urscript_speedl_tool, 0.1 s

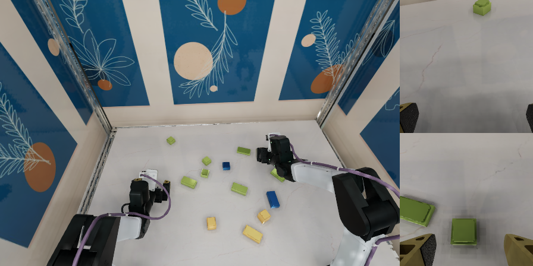R 281 743 562, 0 62 79, 100 0 -1, 56. L -212 760 427, 1 46 89, 99 9 -5, 93. Camera 814, -2 74 68, 100 3 0

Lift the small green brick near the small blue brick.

speedl(in_tool([0.001, -0.007, 0.001, 0.00, 0.00, 0.00]), a=5) # right
rq_move(103) # right
speedl(in_tool([0.000, 0.000, 0.000, 0.00, 0.00, 0.00]), a=5) # left
rq_move(0) # left
